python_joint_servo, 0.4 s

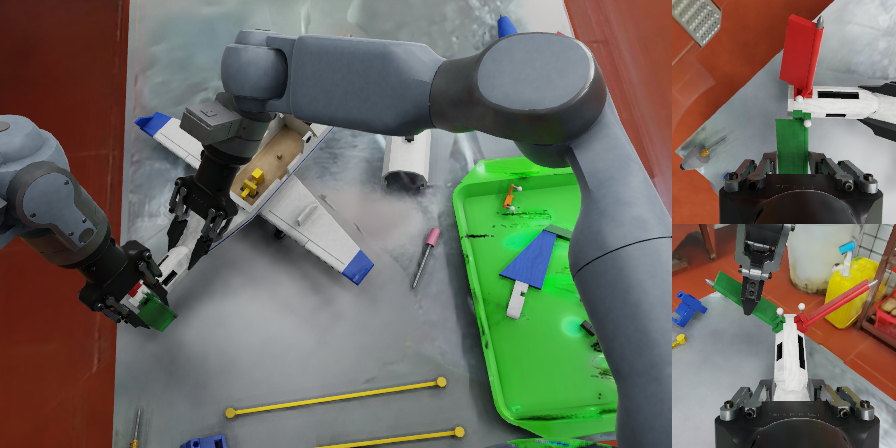R joints -153 -79 96 53 58 9 -66, 491 123 74, -36 61 -71, 87 50 0, 36. L joints -63 -54 110 -96 149 22 -65, 407 174 122, -24 -12 -96, 52 -86 -2, 34. Camera 113 41 900, 38 -16 -91, -38 -92 0
right.servo_j([-2.663, -1.385, 1.677, 0.932, 1.015, 0.156, -1.153])
right.gripper.move(0.036)
left.servo_j([-1.105, -0.940, 1.928, -1.675, 2.596, 0.376, -1.132])
left.gripper.move(0.034)

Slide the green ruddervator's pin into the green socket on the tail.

right.servo_j([-2.660, -1.384, 1.677, 0.937, 1.016, 0.154, -1.154])
right.gripper.move(0.047)
left.servo_j([-1.104, -0.941, 1.930, -1.676, 2.597, 0.373, -1.127])
left.gripper.move(0.045)
